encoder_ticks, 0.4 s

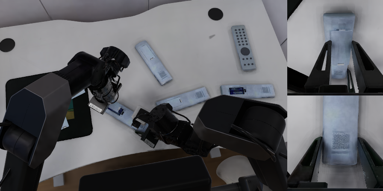R joints 49 125 -33 -47 -3 -5, 259 -21 13, 40 51 -76, 78 -63 -1, 49. L joints -38 137 -107 54 4 -88, 341 74 54, 2 -1 -100, 77 -64 2, 27. Camera 102 -1 778, 32 -5 -95, -15 -99 0
2608,3475,1678,1508,2009,1989,49,1619,3604,826,2663,2091,1050,27

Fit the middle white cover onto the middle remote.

2608,3475,1678,1508,2009,1989,35,1609,3608,837,2654,2095,1041,20
